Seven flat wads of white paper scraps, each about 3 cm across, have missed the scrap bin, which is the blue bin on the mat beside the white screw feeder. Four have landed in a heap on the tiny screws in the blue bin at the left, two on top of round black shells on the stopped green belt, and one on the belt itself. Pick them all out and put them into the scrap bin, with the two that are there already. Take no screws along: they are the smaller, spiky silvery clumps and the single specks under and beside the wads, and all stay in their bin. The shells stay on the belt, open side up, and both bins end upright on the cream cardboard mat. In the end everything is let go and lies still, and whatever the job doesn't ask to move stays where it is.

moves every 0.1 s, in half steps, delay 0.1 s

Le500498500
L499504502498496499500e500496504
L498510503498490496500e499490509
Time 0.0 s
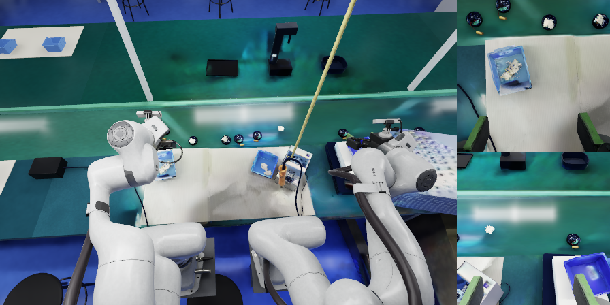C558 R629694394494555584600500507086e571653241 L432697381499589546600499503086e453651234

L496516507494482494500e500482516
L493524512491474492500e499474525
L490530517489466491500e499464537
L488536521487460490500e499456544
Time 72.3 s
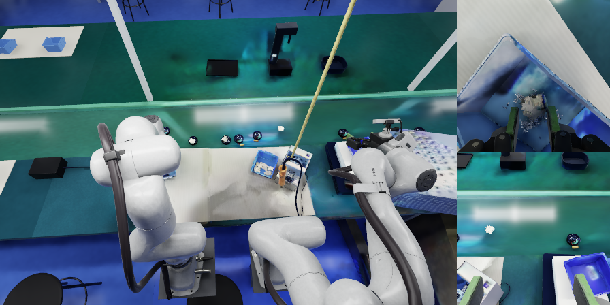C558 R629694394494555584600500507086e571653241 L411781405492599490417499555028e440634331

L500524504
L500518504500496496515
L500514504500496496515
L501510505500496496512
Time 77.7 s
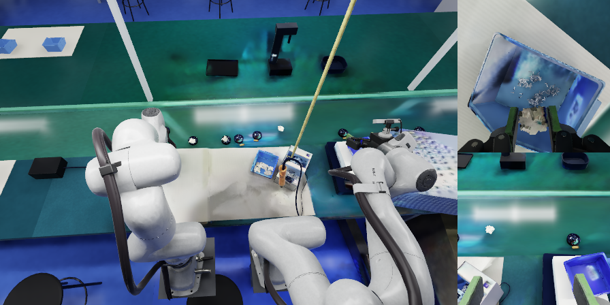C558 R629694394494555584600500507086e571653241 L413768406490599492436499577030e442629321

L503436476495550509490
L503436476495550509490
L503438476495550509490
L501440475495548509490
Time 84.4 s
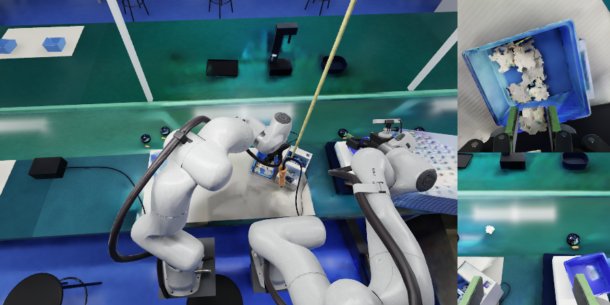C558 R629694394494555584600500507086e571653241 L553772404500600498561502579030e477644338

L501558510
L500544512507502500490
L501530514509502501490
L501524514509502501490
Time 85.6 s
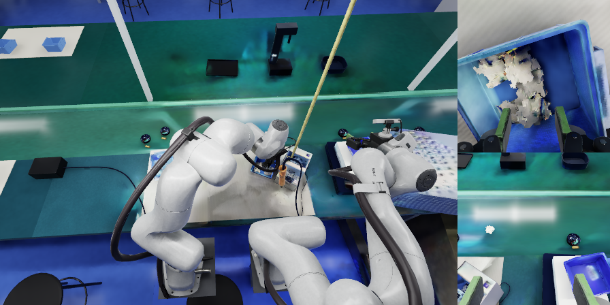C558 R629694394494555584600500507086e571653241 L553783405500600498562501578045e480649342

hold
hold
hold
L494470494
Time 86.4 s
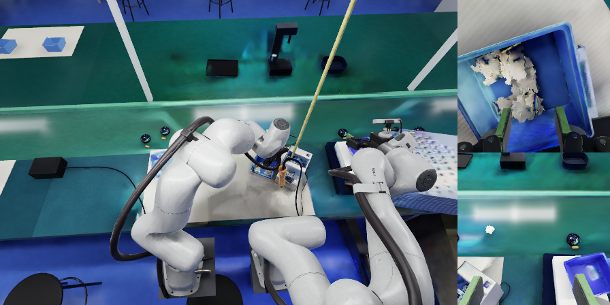C558 R629694394494555584600500507086e571653241 L554777407500600502563498577045e479647340

L482434480495518501500
L481470477493512500500
L484492476491508499500
L487498476491506499500
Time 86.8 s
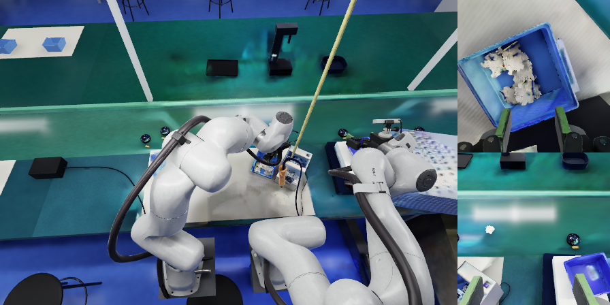C558 R629694394494555584600500507086e571653241 L553767407500600504569497573045e476642336

L489496479491506499500
L491492483493504500500
L495490490
L497490493
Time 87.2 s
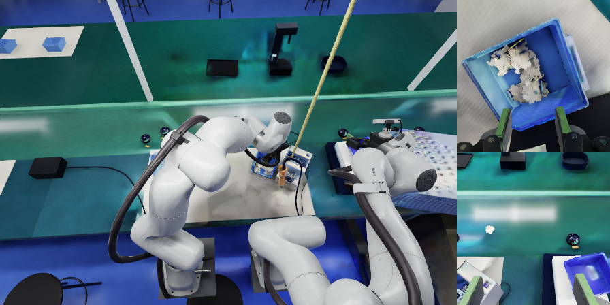C558 R629694394494555584600500507086e571653241 L552768405500600500570500571045e476642336

L499494497
hold
hold
hold
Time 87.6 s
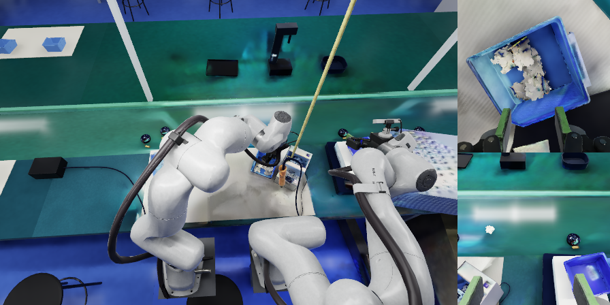C558 R629694394494555584600500507086e571653241 L552766404500600500571500571045e475641335

hold
L497502505e499500502
L490502513500502500500e498500503
L478502524500506500500e494502506
L463502538500512500500e489502510
L448504552500516500500e486502512
L433504565500518500500e481504516
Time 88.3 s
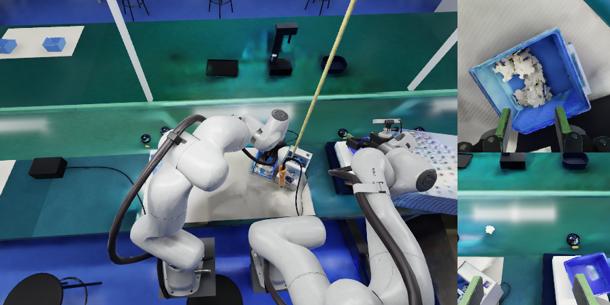C558 R629694394494555584600500507086e571653241 L548767407500600499573501568045e474641336

L422504572500522500500e478504517
L410504579501526498500e474504520
L401504583501530498500e473506521
L392504587501532498500e471506522
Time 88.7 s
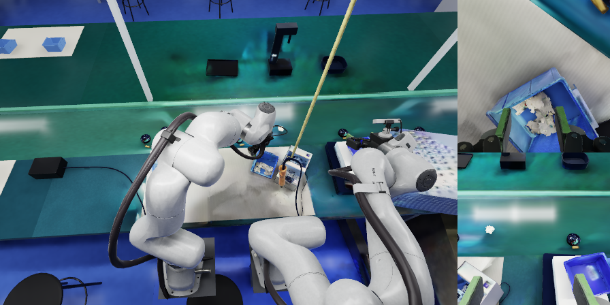C558 R629694394494555584600500507086e571653241 L535767417499600499581501559045e470641338

L384504589501534498500e468508523
L377502589501534498500e467508524
L370502588501536498500e465508523
L365504585501538498500e465510523
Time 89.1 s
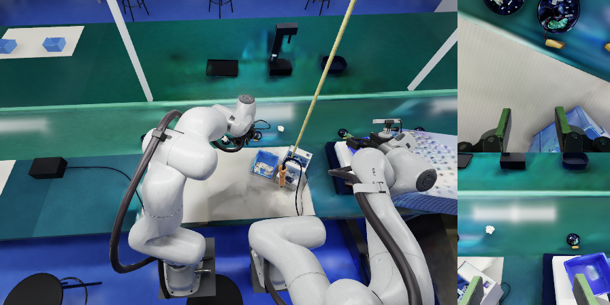C558 R629694394494555584600500507086e571653241 L515768429499600499590501544045e464641341

L361504580501538498500e462510524
L358506573501538498500e462512524
L358506566501538498500e462512524
L359508560501536498500e463512522
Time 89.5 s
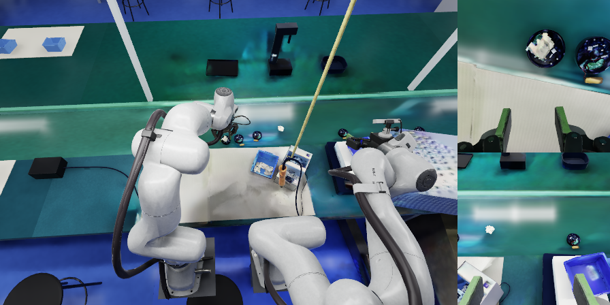C558 R629694394494555584600500507086e571653241 L491767439500600499596501526045e458642343

L363510553501536498500e464514521
L371510548501534498500e466514522
L379510542501532498500e469514521
L390510536503530499500e472516520
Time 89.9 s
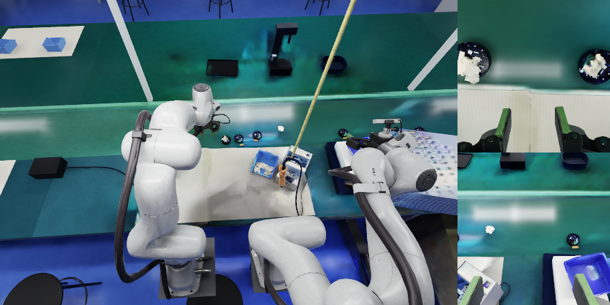C558 R629694394494555584600500507086e571653241 L468767445500600499600500509045e451642344

L399512533502526501500e474516520
L413512529502524501500e477516519
L428512527503520499500e481516519
L448512525501516498500e487516518
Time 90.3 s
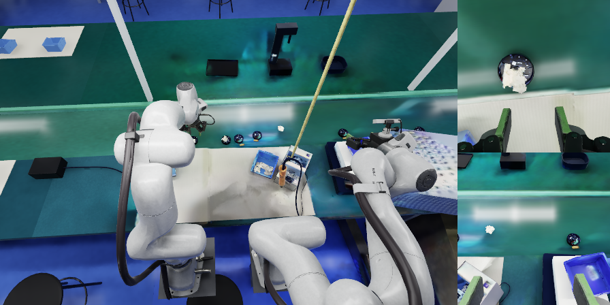C558 R629694394494555584600500507086e571653241 L452767446500600499600500496045e447642344

L467512524501510498500e491514518
L484512523e496514519
L497512521
L499512521
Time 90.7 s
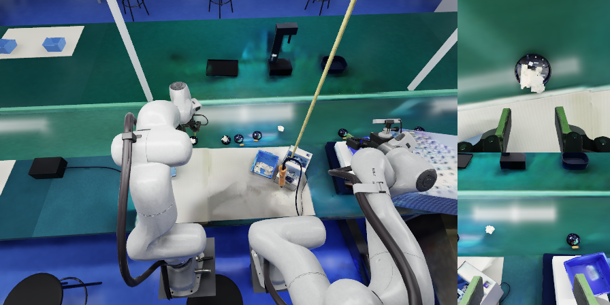C558 R629694394494555584600500507086e571653241 L446767447501600499600499491045e445642344

L499510521
L499510521
L500510519
L501510517
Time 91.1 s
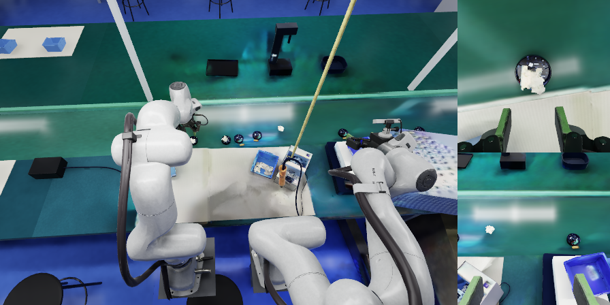C558 R629694394494555584600500507086e571653241 L446767448501600500600499490045e445642345

L500508512
L500506507
hold
hold
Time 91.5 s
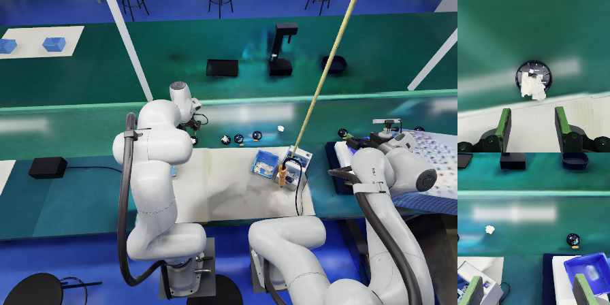C558 R629694394494555584600500507086e571653241 L446769449501600500600499490045e445644346

L501496498
L499496497
L499496497
L499498497
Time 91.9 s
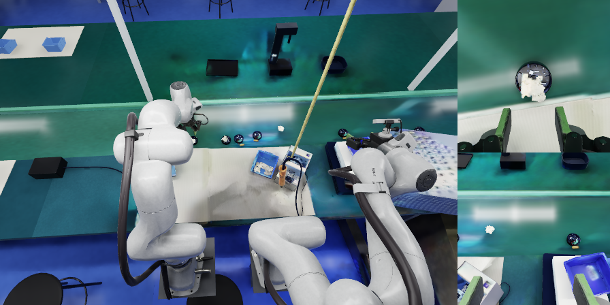C558 R629694394494555584600500507086e571653241 L446769450501600500600499490045e445644347

L499496497
L499496497
L499498497
L499498497
L499498497
L499498497
L499498497
L500498496
L500498496
L500500496
L500500496
L500500496
L501512494499508502517
L502522492500514500517
L502546492500516500514
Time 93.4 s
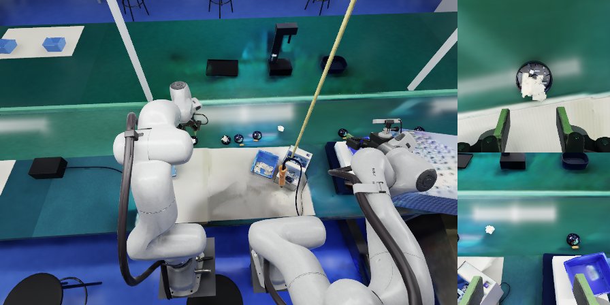C558 R629694394494555584600500507086e571653241 L446769449501600499599499489051e445644347

L502562497502514501506
L501560503502510501500
L501562510503506502500
L499556513
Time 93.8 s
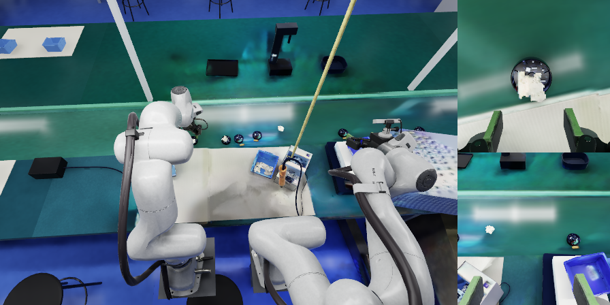C558 R629694394494555584600500507086e571653241 L446775447501600498599499483062e445645348

L498546515
L498540515
L498536515
L498528515
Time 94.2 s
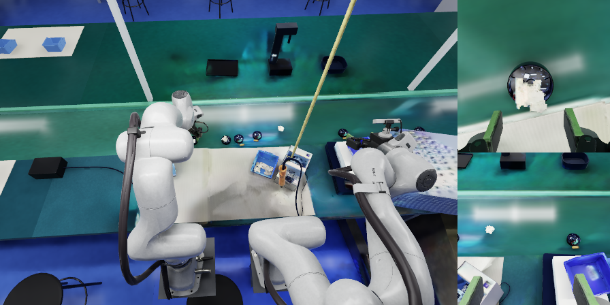C558 R629694394494555584600500507086e571653241 L447780447501600499599499483062e445647350

L498522515
L498516515
L498512515
L497510512
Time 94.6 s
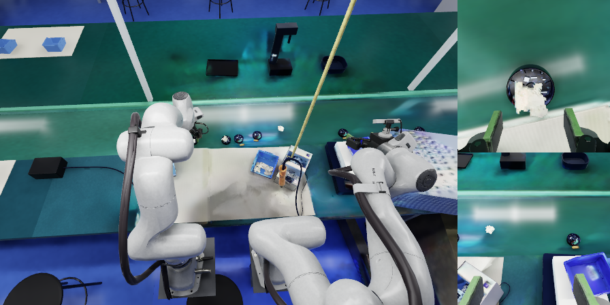C558 R629694394494555584600500507086e571653241 L447782447501600499598499482062e445648351

L498514511
L499516509
L500518507
L500520507
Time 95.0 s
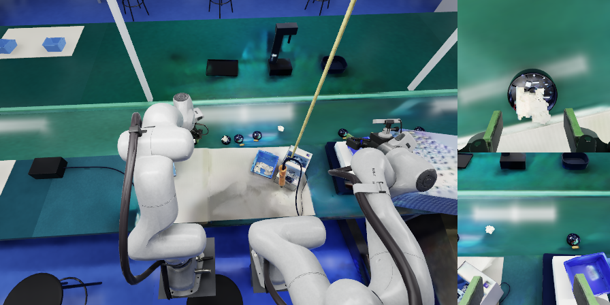C558 R629694394494555584600500507086e571653241 L446784448500600500598500481062e445649352

L500514507
L500510507
L500508507
L500504504
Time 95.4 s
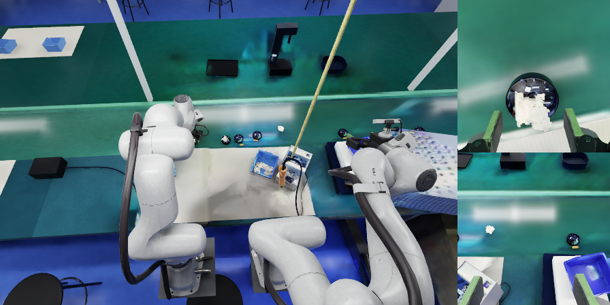C558 R629694394494555584600500507086e571653241 L446787448500600500598500481062e445651354

L500502504
L500500504
L500498504
L500498504
L500498504
hold
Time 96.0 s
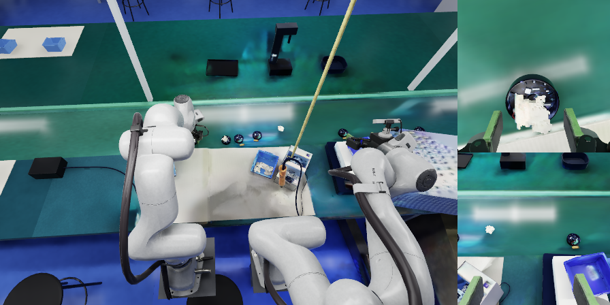C558 R629694394494555584600500507086e571653241 L446787448500600500598500481062e445651354

hold
hold
hold
hold
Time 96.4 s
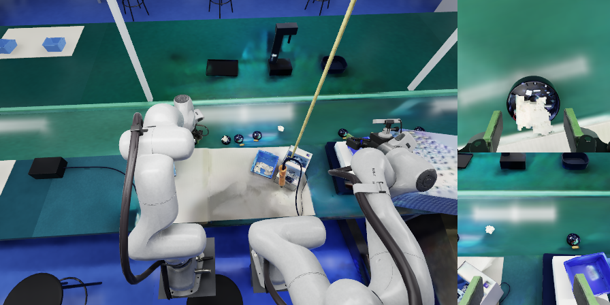C558 R629694394494555584600500507086e571653241 L446787449500600500598500481062e445651354

L501500498498498499460
L501500498498500499460
L501500498498500499460
L501500498498500499460
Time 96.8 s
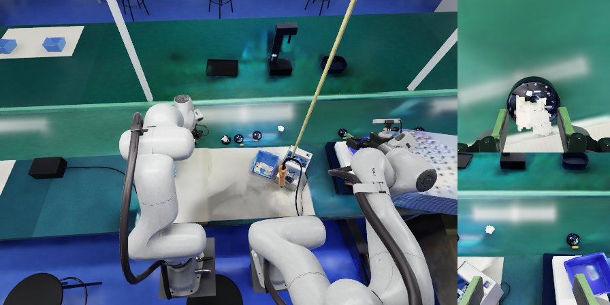C558 R629694394494555584600500507086e571653241 L446787449500600500598500482045e445651354

L501498498498500499460
L501498498498500499468
L502500497498500499471
L501500498500500500471
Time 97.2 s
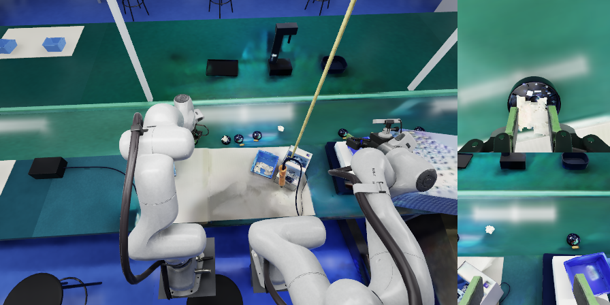C558 R629694394494555584600500507086e571653241 L446787449500600500598500482029e445651354

L501500498500500500471
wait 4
L500468493
L499436486
L502404485500488500490
L505382487501476498490
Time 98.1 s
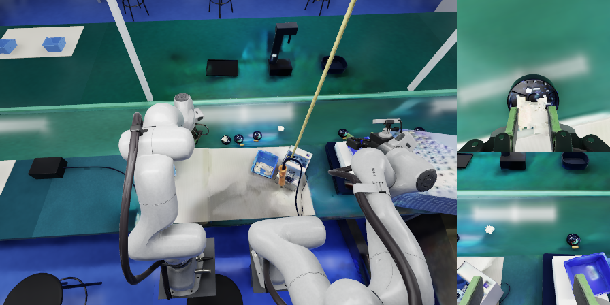C558 R629694394494555584600500507086e571653241 L446784449500600500598500482029e445650353

L512384488501466498490
L519396488501462498490
L520432486499472497490
L515464486499484497490
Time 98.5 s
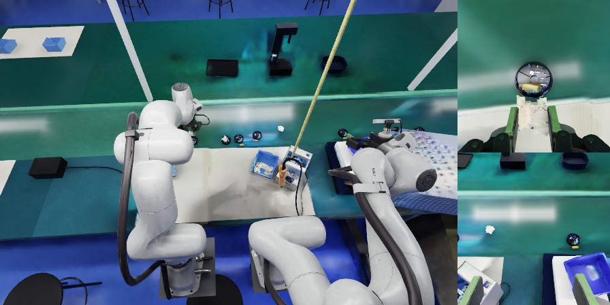C558 R629694394494555584600500507086e571653241 L447768449499600500600501497029e446644347

L510486487499492497490
L504496489499494497490
L503498488
L502498489
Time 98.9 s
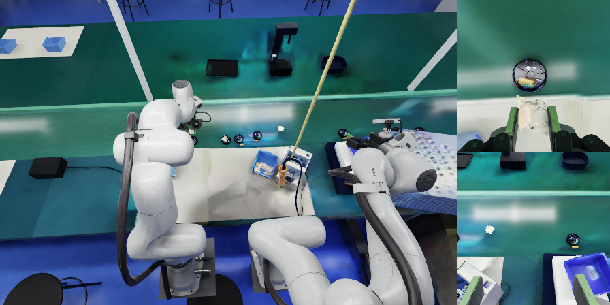C558 R629694394494555584600500507086e571653241 L448766449499600500600501501029e446642345

L502498489
L502496492
L501494494
L502494497
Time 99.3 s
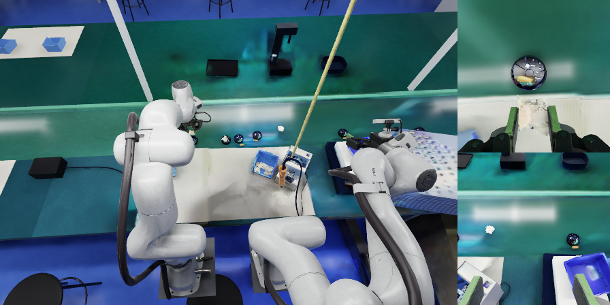C558 R629694394494555584600500507086e571653241 L449766448500600499600500503029e447642344

L500496500
hold
hold
hold
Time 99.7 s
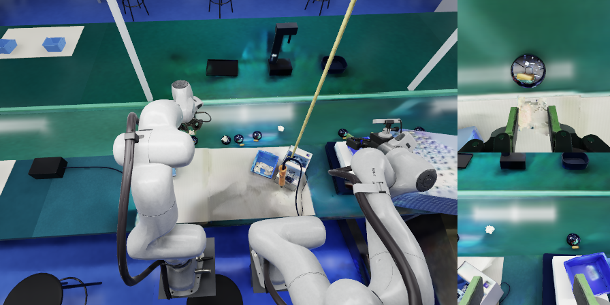C558 R629694394494555584600500507086e571653241 L449765447500600499600500503029e447642344

hold
L524502503e506502501
L591504501500506500490e526504504
L685508492500510500490e551506505
L784510470500512500490e580508503
L731510473501508503490e565508504
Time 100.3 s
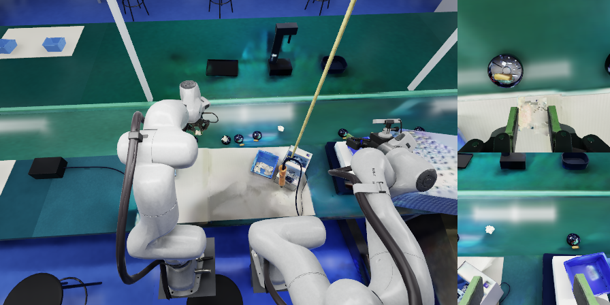C558 R629694394494555584600500507086e571653241 L463765446501600499600499500029e451642343

L762514447501510503490e576512501
L778516417501510505490e581514497
L703516438501508505490e560514501
L728514411502510504490e570516496
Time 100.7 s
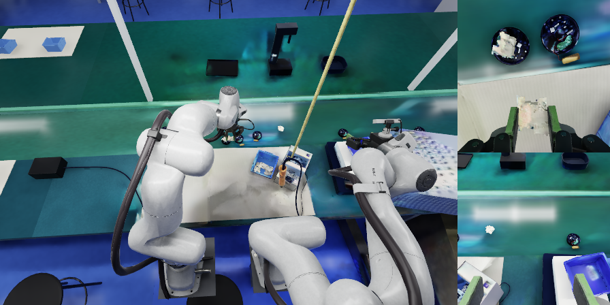C558 R629694394494555584600500507086e571653241 L507766435502600498600498493029e463642341

L724512394502510504490e571518491
L716510389505508503490e567518489
L670510411505506503490e555518493
L596508460e533516503
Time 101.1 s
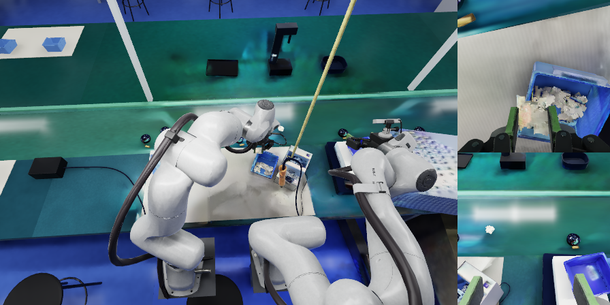C558 R629694394494555584600500507086e571653241 L542766415501600498599499487029e473642338

L535508504
L502508532
L496508535
L500508531
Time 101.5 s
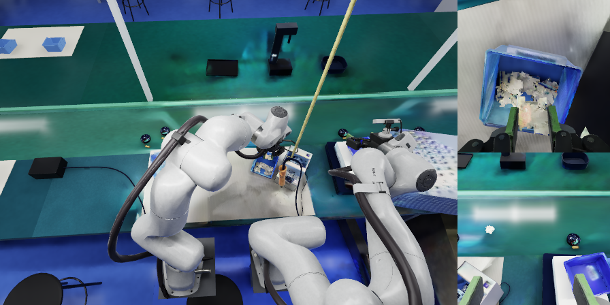C558 R629694394494555584600500507086e571653241 L550767409500600498599499486029e476643336

L508508526
L509506520
L509506512
L507502504
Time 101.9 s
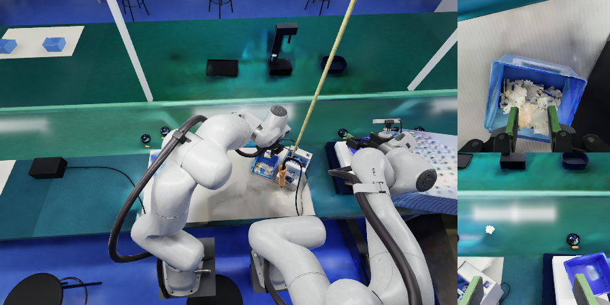C558 R629694394494555584600500507086e571653241 L549767412500600500599500486029e476644338

L503500502
hold
hold
L498498496
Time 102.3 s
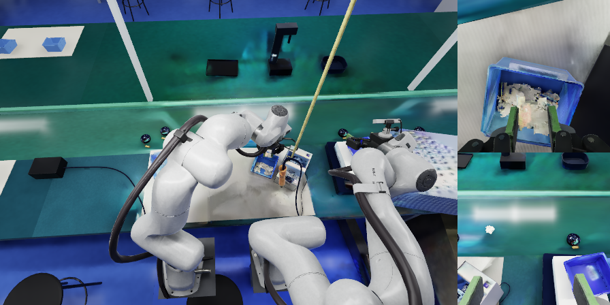C558 R629694394494555584600500507086e571653241 L550768413500600500599500486029e477645339

L498498496
L498498496
L498498496
L497498498
L497498498
L497498498
L497498498
L497498498
L497498498
L497498498
L497498498
L497498498
L498498496
L497504498
L496512500
L496538500
L496562502
L500574504
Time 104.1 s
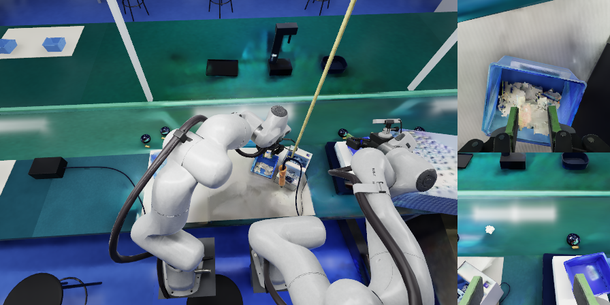C558 R629694394494555584600500507086e571653241 L549769412499600500599501486029e477645339

L505578508
L507566509
L510554511
L510542511
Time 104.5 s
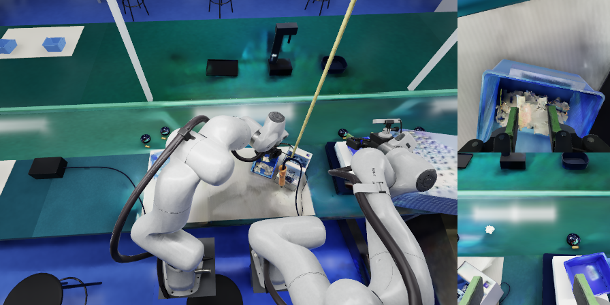C558 R629694394494555584600500507086e571653241 L548778412499600499599501486029e478648342

L510534511
L510526511503500499515
L512520512503500499515
L513514510503500499515
